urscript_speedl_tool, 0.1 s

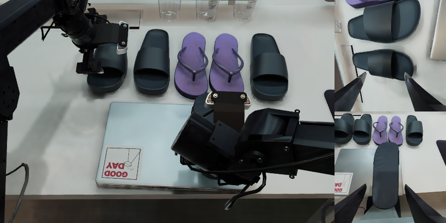R 107 539 343, 5 74 67, 100 -1 -6, 87. L -163 584 638, 24 92 32, -4 34 -94, 87. Camera 674, 1 79 62, 100 -1 0

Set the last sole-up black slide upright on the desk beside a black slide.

speedl(in_tool([0.000, 0.000, 0.000, 0.00, 0.00, 0.00]), a=5) # right
rq_move(0) # right
speedl(in_tool([0.080, 0.026, -0.105, 0.16, 0.04, 0.21]), a=5) # left
rq_move(1) # left
